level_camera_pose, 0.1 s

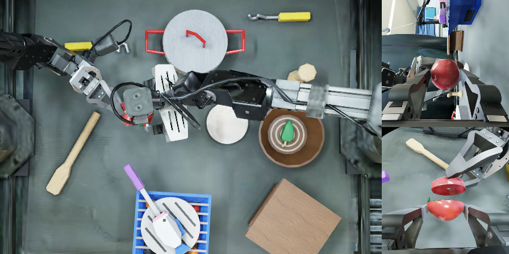R -93 744 54, -64 75 -14, -19 3 98, 57. L -143 743 54, 80 -1 -59, 1 100 -1, 50. Camera 844, 1 100 3, 100 -1 0
R477686263436575486481503598057 L464686264580499441501600499050

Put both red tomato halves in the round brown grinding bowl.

R482685265435575487482502598016 L464686264580499441501600499011
